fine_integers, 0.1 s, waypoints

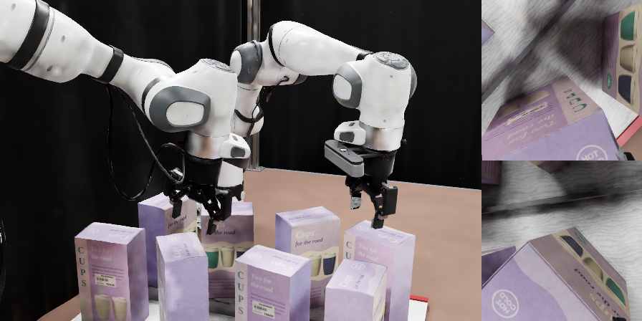R 199 -99 277, -20 5 -98, 97 -13 -20, 81. L 526 70 279, -10 9 -99, -69 71 13, 80. Camera 725 -1132 771, -36 89 -29, 93 38 0
19914,-9921,27689,-22369,-19490,1731,8120,52602,6991,27874,11605,-28503,-1805,8049

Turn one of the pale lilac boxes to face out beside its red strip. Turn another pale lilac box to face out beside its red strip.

19559,-9079,26941,-22456,-19542,1980,8120,53321,6238,27159,11268,-28690,-2195,8046
